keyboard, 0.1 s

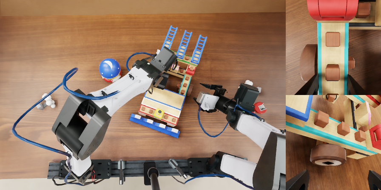R 240 710 242, -59 52 62, 27 -60 76, 68. L 56 700 298, 13 92 36, 93 0 -36, 31. Camera 780, 0 95 30, 100 0 0

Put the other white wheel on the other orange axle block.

R> x1 L> w1 x31
